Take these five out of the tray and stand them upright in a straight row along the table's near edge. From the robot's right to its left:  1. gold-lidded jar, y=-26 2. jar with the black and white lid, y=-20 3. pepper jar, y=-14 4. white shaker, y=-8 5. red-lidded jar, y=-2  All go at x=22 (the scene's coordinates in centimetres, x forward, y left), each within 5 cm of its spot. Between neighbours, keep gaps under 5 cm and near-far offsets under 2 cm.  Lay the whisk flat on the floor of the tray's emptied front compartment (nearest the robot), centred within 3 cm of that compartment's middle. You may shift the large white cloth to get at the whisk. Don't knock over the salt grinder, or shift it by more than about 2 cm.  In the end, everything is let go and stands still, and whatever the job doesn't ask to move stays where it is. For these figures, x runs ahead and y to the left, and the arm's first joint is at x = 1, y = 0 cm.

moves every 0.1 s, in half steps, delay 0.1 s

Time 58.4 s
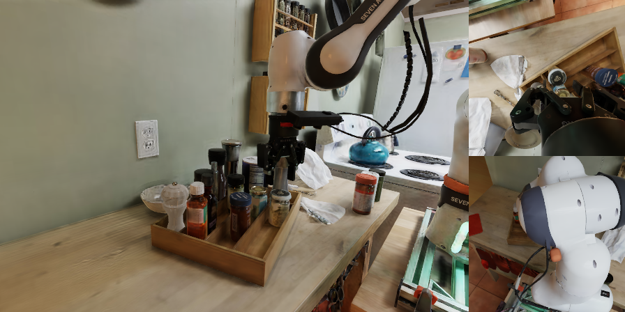C513 R533552393502600496415500448069e625418376

hold
R500518500
R499534497
R497552497
R497566497
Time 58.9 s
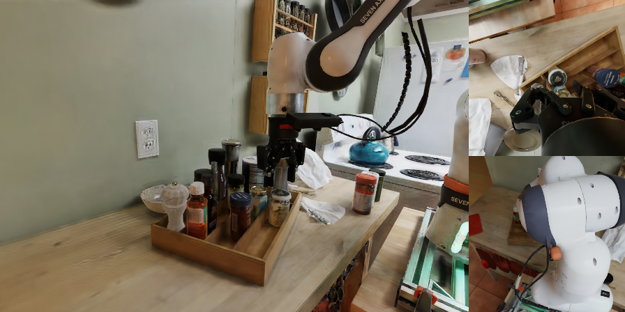C513 R533555392503600497414501448069e623418377

R499564497
R501556498
R503538499
R504520502
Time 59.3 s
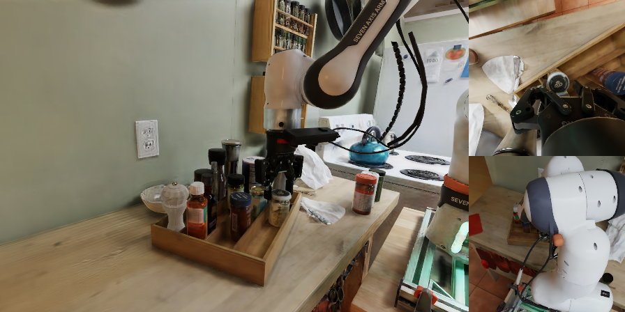C513 R532563391503600496414501448069e617420381

R503506503
R502500505
R504498506
R504498506
R504498506501500503460
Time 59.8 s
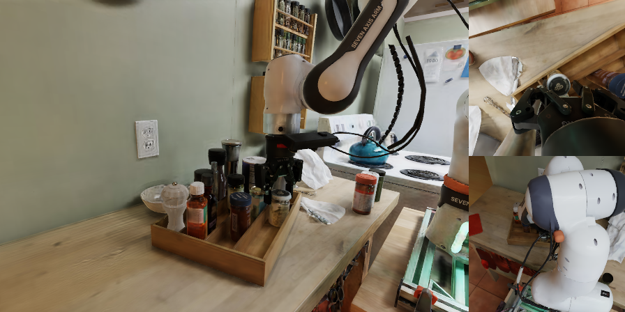C513 R532564391504600496414501448068e616420381

R504498506501500503460
R504498506501500503460
R504498506501500503460
R505498504501500503460
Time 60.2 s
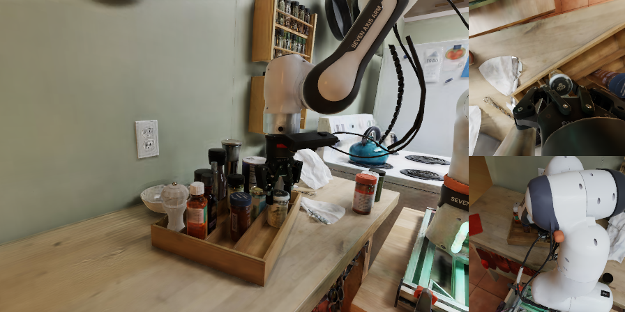C513 R532564391503600496414501448056e616420382

R505498504502500501460
R506498502502500501460
R506498502
R506498502
R506498502
R506498502
R506474502
R506450502
R506412502
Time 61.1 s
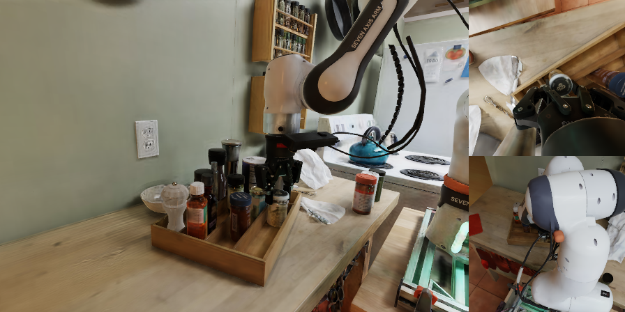C513 R531564392502600496414500448056e617420380

R509378499
R517346496
R522328494
R557340490497506501490
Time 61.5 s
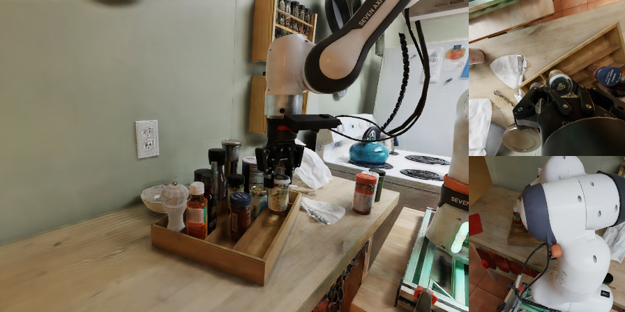C513 R533545394503600498413501450056e630417373

R591362487496512500490
R613404490496516500490
R623438492496514500490
R624462495495514502490
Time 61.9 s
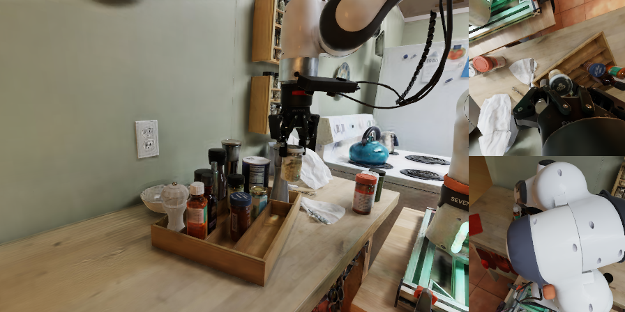C513 R545532395503600499409502458056e647418363

R592476489493508501490
R581480504492510503490
R575482519492514503490
R576482535490518502490
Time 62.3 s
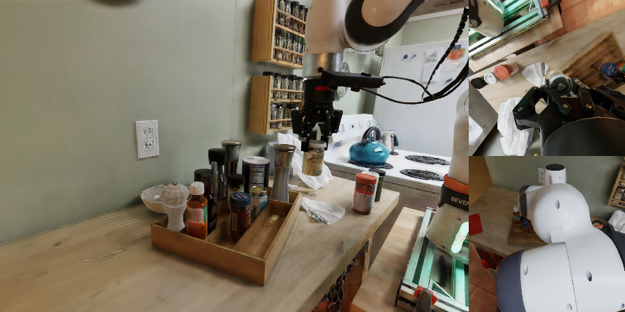C513 R557531399502600499406502466056e658420357

R575484549493518501490
R570488560493518501490
R567490568495518502490
R551490548496512500490
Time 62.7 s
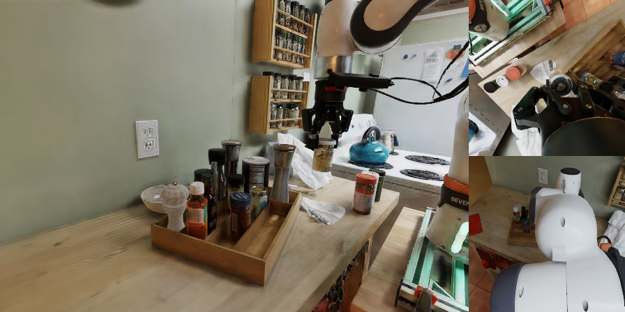C513 R565531408501600498403501476056e662422354

R552494546496510500490
R554496547496508500490
R562500557496510500490
R549498543496506500490
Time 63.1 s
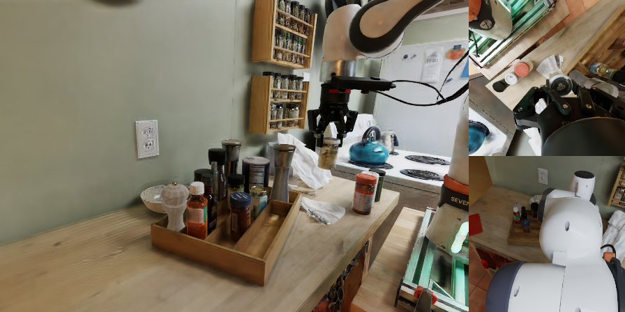C513 R573532416502600497401501484056e662422352

R552500546496506500490
R553500549497506503490
R560504558497506503490
R546502546
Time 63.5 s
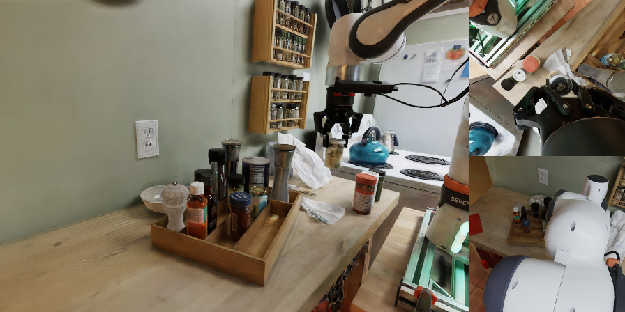C513 R581533424502600496400502490056e661422352

R547504548498506504490
R548506551500508504490
R556510561500510504490
R542508549498506504490
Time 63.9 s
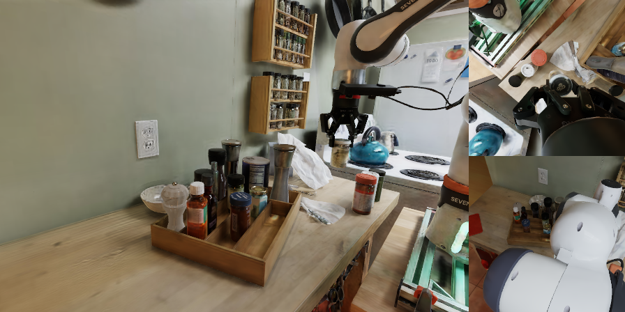C513 R589535432502600497400502497056e660422351

R545510552498506504490
R545512556497508503490
R554516567497510503490
R543512553497508503490
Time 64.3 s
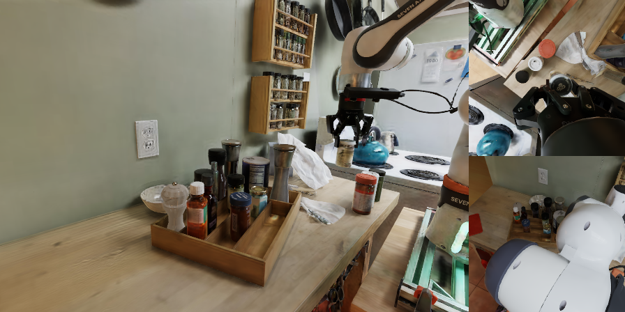C513 R597537439501600497400501503056e658422351

R543512558497508501490
R545512563497508501490
R552512572497510501490
R539508560497508501490
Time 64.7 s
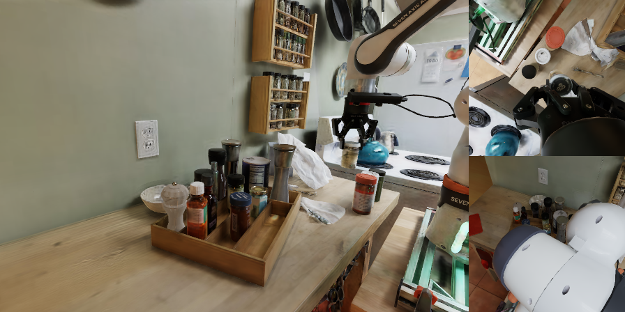C513 R604539446501600497401501510056e655420354

R545510563497508501490
R550514565497510501490
R561516572497512501490
R546512559497508501490
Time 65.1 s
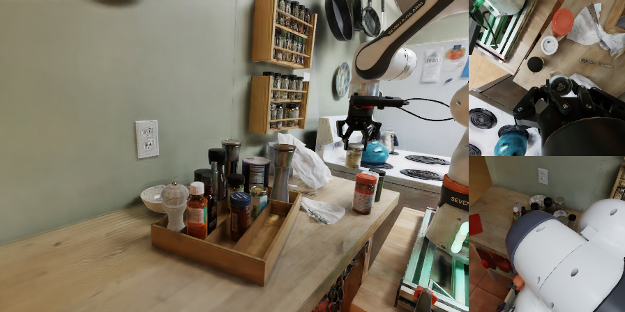C513 R612542454500600497402501518056e651419359

R554522547497508501490
R560530537497508501490
R574538530497508501490
R577546509
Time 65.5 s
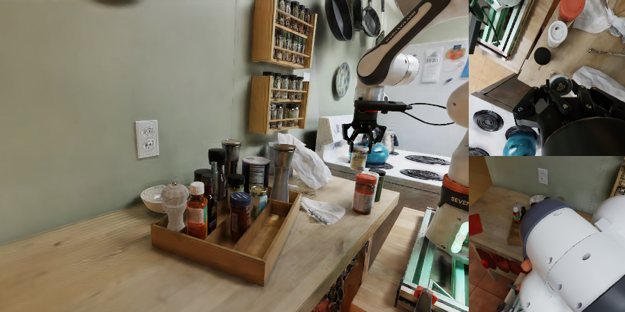C513 R621546459500600496403501524056e649417364

R575554487
R568556468
R548542470
R532540472
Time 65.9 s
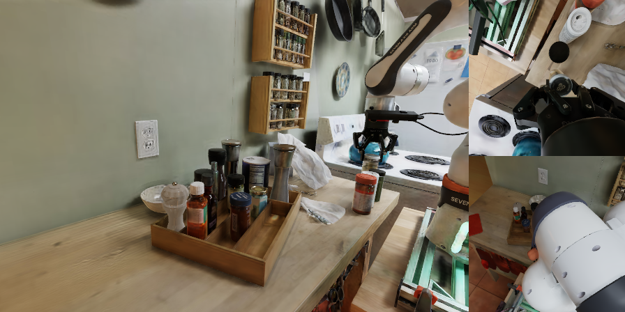C513 R632554456500600495404502526056e648417367

R520538478
R517540481
R518538484
R515532489
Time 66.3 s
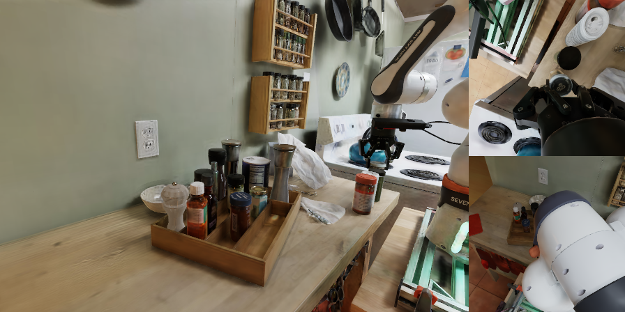C513 R634559452500600495403501526056e648417368

R513528495
R509524499
R508522501
R508522501
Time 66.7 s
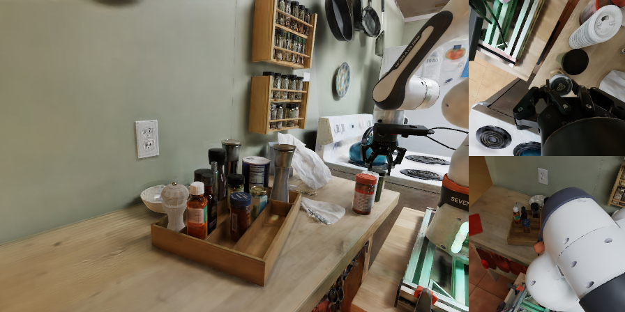C513 R635563451500600496403501526056e647417370

R506522501
R506520501
R504514502
R503510503
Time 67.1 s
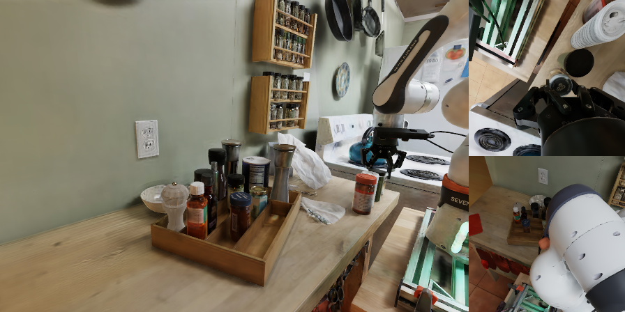C513 R635566450500600495403501526056e647416373

R503504503
R500502504
R500500504
R500500504
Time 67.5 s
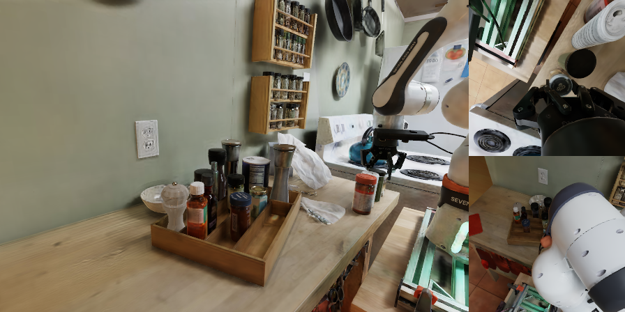C513 R635566450500600495403502526056e646416374

R500500504
R500500504
R500500504
R500500504
hold
R497500503
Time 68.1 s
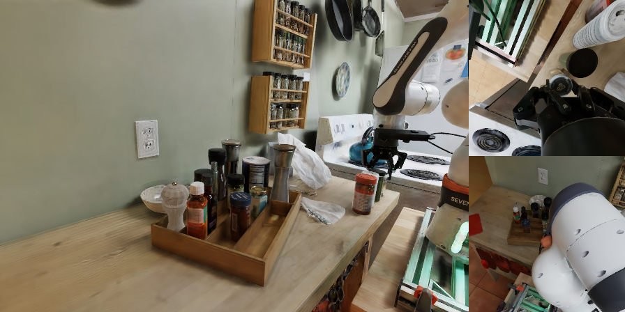C513 R636566450500600496403501524056e647416374

R497500503
R497500503
hold
R499500502500500500517
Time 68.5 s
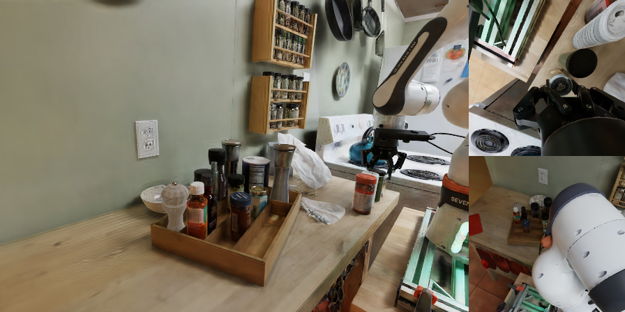C513 R635566450499600496403500524056e647416374

R501498503500500500517
R501498503500500500517
R501498503500502500512
R501474503
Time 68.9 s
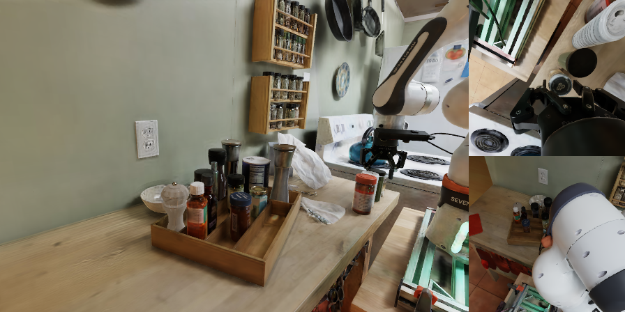C513 R635566451499600496403500524073e647416374

R501450503
R498412499
R497378492
R472362473500496500500
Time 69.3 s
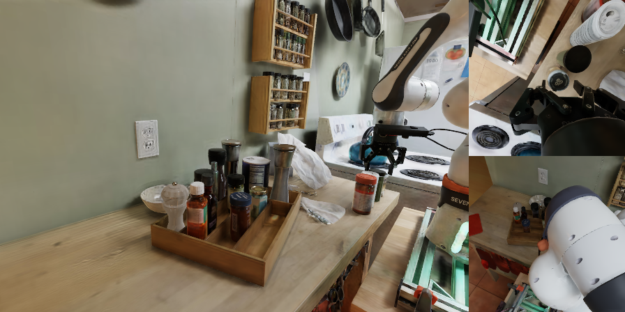C513 R634557453498600495403499523073e650418364

R452358454501492498500
R436390436503490497500
R427422427503488497500
R425452422502488496500
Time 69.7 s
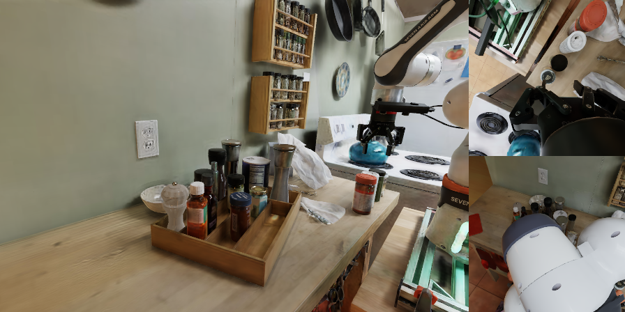C513 R624541448498600497401498515073e655422349

R450478435500494496500
R452486434500494496500
R450488435500494496500
R439486428500492496500
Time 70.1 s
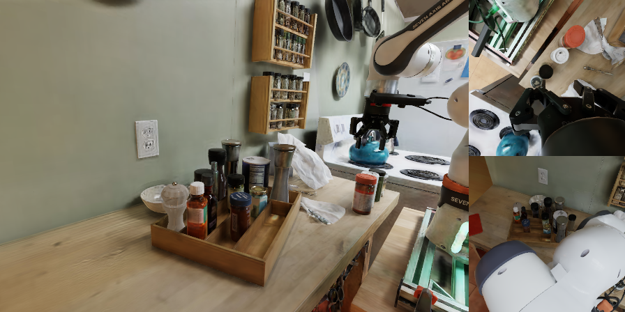C513 R614538441497600497400498508073e660426342

R456488440501494494500
R454488439501494494500
R452488438501494494500
R442486432501492494500
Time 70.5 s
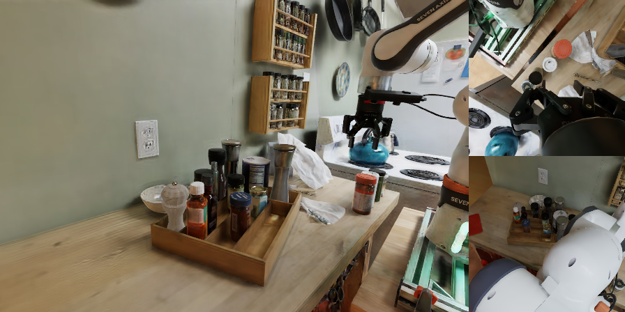C513 R605537435497600498400497502073e664428340

R459490443501496494500
R459490443501494494500
R457488442501494494500
R447486436501492494500
